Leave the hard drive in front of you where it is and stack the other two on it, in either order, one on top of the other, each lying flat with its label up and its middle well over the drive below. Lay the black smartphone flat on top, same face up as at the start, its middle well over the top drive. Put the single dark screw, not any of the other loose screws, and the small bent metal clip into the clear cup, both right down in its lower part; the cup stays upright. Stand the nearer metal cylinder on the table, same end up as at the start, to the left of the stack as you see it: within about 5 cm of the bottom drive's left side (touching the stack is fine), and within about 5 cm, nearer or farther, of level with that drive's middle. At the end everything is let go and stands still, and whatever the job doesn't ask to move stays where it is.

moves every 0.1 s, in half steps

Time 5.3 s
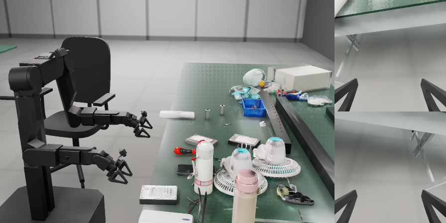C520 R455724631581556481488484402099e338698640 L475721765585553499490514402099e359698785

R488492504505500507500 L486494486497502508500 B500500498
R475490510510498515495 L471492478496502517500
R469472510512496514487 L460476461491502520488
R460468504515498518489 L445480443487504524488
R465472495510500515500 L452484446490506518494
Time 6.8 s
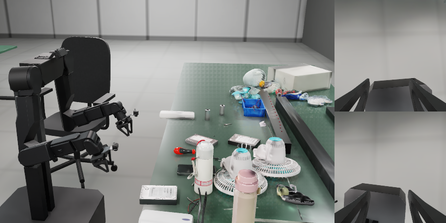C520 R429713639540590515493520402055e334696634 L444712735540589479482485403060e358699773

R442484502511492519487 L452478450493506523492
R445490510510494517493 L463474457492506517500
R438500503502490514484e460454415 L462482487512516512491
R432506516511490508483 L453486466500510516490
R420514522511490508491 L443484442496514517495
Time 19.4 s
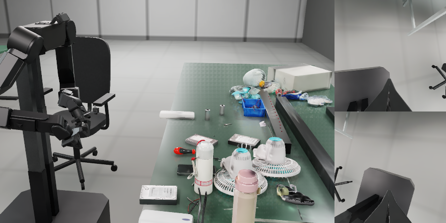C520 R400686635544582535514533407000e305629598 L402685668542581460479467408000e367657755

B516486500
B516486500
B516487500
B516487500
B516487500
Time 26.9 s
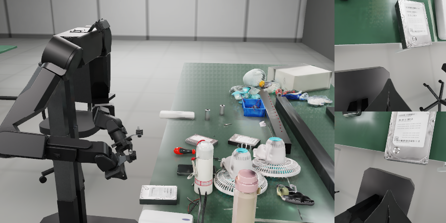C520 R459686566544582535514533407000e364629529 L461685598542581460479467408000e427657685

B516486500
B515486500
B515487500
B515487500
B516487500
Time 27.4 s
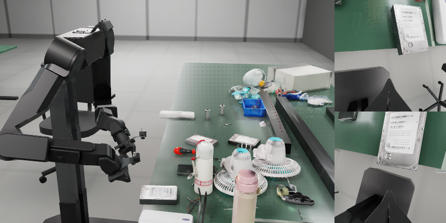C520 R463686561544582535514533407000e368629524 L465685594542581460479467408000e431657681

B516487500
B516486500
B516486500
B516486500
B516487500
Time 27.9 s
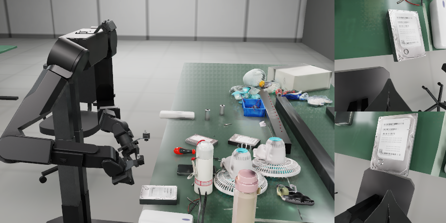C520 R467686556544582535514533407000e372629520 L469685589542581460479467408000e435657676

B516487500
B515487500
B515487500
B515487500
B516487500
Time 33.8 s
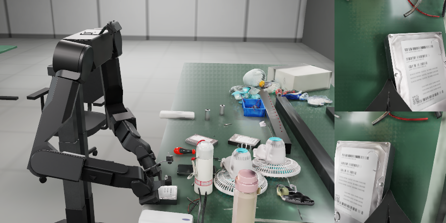C520 R491704551543584534512532406000e397641518 L493704577542583463480469407000e449655663

R500480516 L500478484
R500478514 L497472482493502497500
R499478510 L495466479493502497500
R499476508 L493462479494504499500e514496498
R497474507 L493458477492504499500e518494499
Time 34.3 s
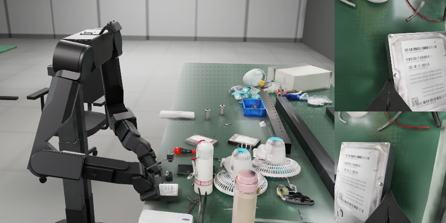C520 R493700552544583533512531406000e397641518 L494702578544583466482470406000e450655663

R499470506 L495454477492506497500
R496468511 L489452479492506497500
R491466509 L487450480492506499500
R487460508 L481446479492508499500
R485456506 L480442477492508497500
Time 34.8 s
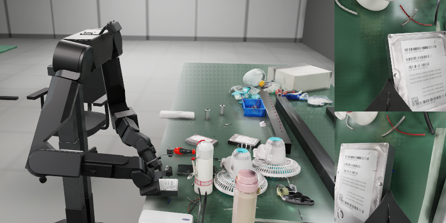C520 R492695552544583533511532406000e396641518 L494697578543584466483470406000e453654663

R483456509 L477440479492508497500
R481454511 L475440479492506497500
R483454521 L476440489492506497500
R484456529 L478440499492508497500
R491466548502494498500 L486452516492508497500
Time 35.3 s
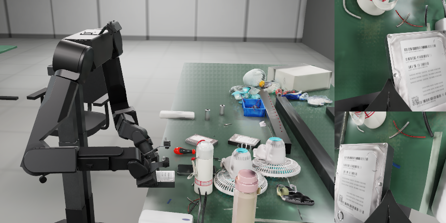C520 R489685553544584532511531406000e393640518 L490688580543583465482470406000e455654665

R495476563 L492462529492506497500
R499488579506496499500 L498476545493504497500
R500490581508496499500 L499478549494504499500
R501490577506494499500 L496480545494504501500
R502488568504494499500 L495478535492502501500
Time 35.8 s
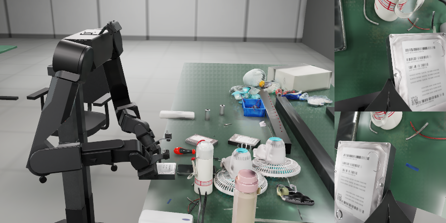C520 R490684565545584532510531405000e394644525 L492685591544583464480470407000e457653676

R498490559504494499500 L492480525492502501500
R497492551506494499500 L490482518492502501500
R496494545506496499500 L490482514492504501500
R498494543 L491482509494504501500
R498494541504494499500 L489482508494502501500
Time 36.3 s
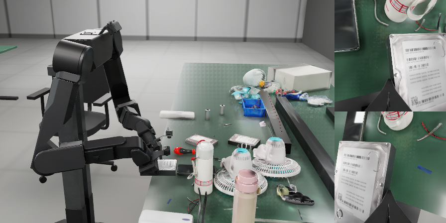C520 R491684572545583533511531406000e396647530 L493685598544583464480470407000e456652684

R497494537504494499500 L489480506492502501500
R497494533504496499500 L488482502492502501500
R496498529 L489488496492504501500
R498500525 L491494491492504501500
R495500523504494501500 L489494492494504501500
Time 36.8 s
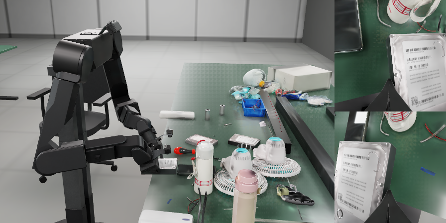C520 R492683574545583533511531406000e396648531 L494685600544582463480469407000e455651686

R493500523504494501500 L487494492
R493500523504494501500 L487492492
R493502523505496503500 L487492492
R493502523504496501500 L487492492
R493500523504496501500 L485492492
R493502523504494501500 L485490492
R493502523504494501500 L485492492
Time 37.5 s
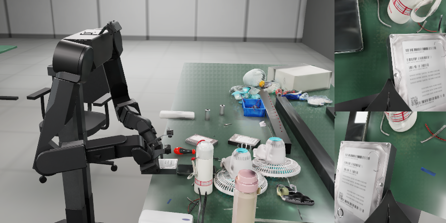C520 R492683574545583533511531406000e397648531 L494685600544582463480469407000e455651686

R493502523504496501500 L484492490
R493502521505496503500 L484490490494504503500
R493502521505496503500 L484490490
R493502521504496501500 L484490490
R493502521504496501500 L486490490
R493502521504496501500 L486490490
R493502521504496501500 L486490490 B502504499
R493502521504496501500 L484490490 B504509497
R491502522504496501500 L484490490 B505513495
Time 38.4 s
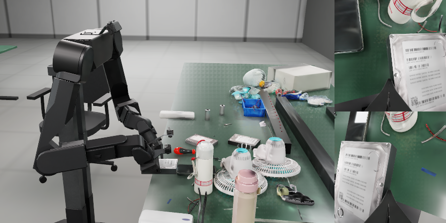C520 R492683575545583533511531406000e397648532 L494685601544582463480469407000e455651687

R491502522504496501500 L484490490 B506517494
R491502522504496501500 L484490490 B507519494
R491502522504496501500 L484490490 B507519494
R491502522504496501500 L484490490 B507519494
R491502522505496503500 L484490490 B507519494
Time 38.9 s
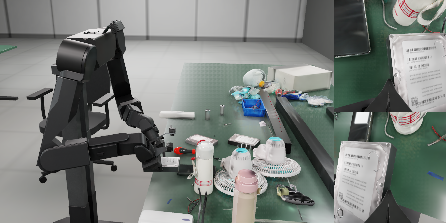C520 R494683578545583532510531406000e398648536 L497685604544582463479469407000e458651691

R491502522505496503500 L484490490 B507519494
R493502521504496501500 L484490490 B507519494
R493502521504496501500 L484490490 B507519494
R491502522504496501500 L484490490 B507519493
R492502522504496501500 L484490491 B507520494
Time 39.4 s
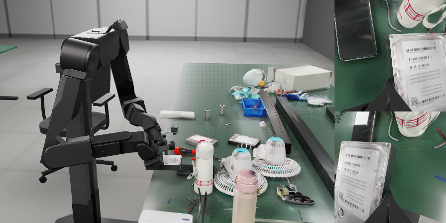C520 R496683583546583531508531405000e400648542 L499685609543582462477469408000e462651696

R492502522505496503500 L484490491 B507520494
R492502522504496501500 L484490491 B507520494
R494502521504496501500 L484490491 B507519494
R492502522505496503500 L484490491 B507519493
R492502522504496501500 L484490491 B507519493
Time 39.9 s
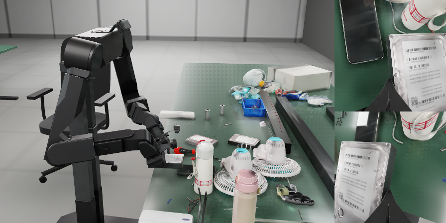C520 R498683587547583531507531405000e401648548 L502685612542582461476469408000e466651700

R494502522504496501500 L484490491 B507519493
R492502522505496503500 L484490491 B507519494
R492502522504496501500 L484490491 B507519494
R494502522504496501500 L484490491 B507519494
R492502522504496501500 L484490491 B507519494
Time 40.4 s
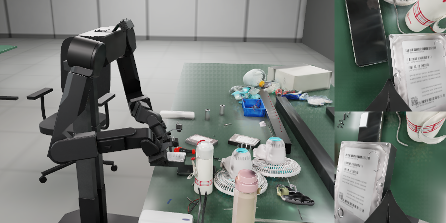C520 R500683590547583530505531405000e402648553 L504685616542582461475469408000e470651704

R492502522504496501500 L484490491 B507519494
R492502522505494503500 L484490491 B507520494
R492502522505496503500 L484490491 B507520494
R494502522504496501500 L484490491 B507520493
R495502522 L484490491 B507519494
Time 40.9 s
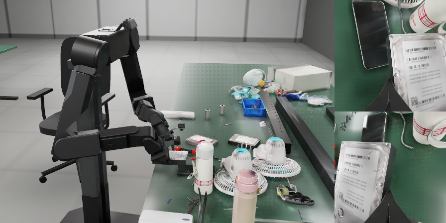C520 R502683595547583529504531405000e404648559 L507685620541582460473469409000e474651709

R493502522504496501500 L484490491 B507519494
R493502522504496501500 L484490491 B507519493
R493502522504496501500 L484490491 B507519493
R493502522504496501500 L484490492 B507519494
R493502522502496501500 L484490492 B507519494
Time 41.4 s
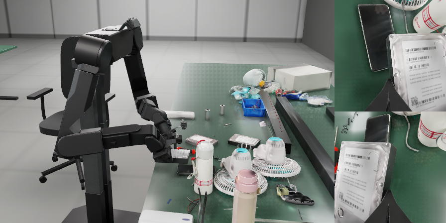C520 R504683598548583528502531405000e406648564 L509685624541582459472469409000e478651713

R493502522505496503500 L484490492 B507519494
R493502522505494503500 L484490492 B507520494
R495502522504496501500 L484490492 B507520494
R495502522 L483490492 B507520493
R495502522504496501500 L483490492 B507519493
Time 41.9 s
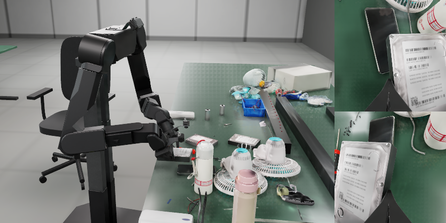C520 R506683602548583528501531405000e408648569 L512686627540582459470469410000e482651717

R493502520504496501500 L483490492 B507519493
R493502522504496501500 L483490492 B507519494
R493502520504496501500 L483490492 B507519494
R493502521504496501500 L483490490 B507519494
R493502521505496503500 L483490490 B507519494
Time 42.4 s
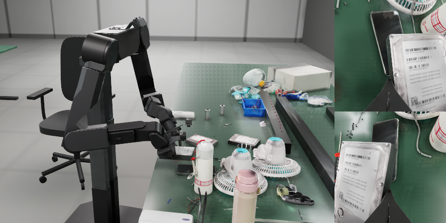C520 R509683606549583527499531405000e410648575 L515685631539582458469469410000e486651721

R493502521505496503500 L483490490 B507519494
R495502520504496501500 L483490490 B507520494
R495502520504496501500 L483490490 B507520493
R493502521505496503500 L483490490 B507520494
R493502521505496503500 L483490490 B507520494
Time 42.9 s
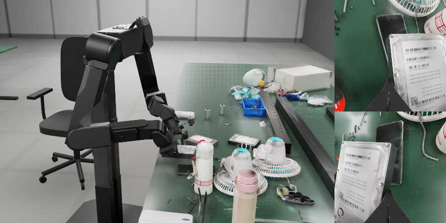C520 R512683610549583526498531405000e411648580 L518685635539582458467469411000e491651725

R495502520504496501500 L483490491 B506519494
R496502520504496501500 L483490491 B506519493
R494502521504496501500 L483490491 B507519493
R494502521504496501500 L483490491 B507519494
R494502521505496503500 L482490491 B507519494
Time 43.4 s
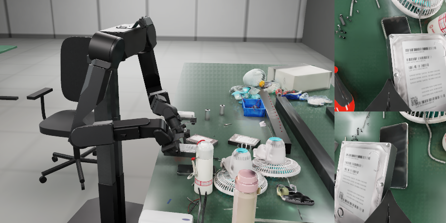C520 R514683613550583525496531405000e413648586 L521685638538582457466469411000e495651729

R494502521505496503500 L482490491 B507519494
R496502520504496501500 L482490491 B507520494
R496502520504496501500 L482490491 B507520493
R494502521505496503500 L482490491 B507520493
R494502521505496503500 L482490491 B507520494
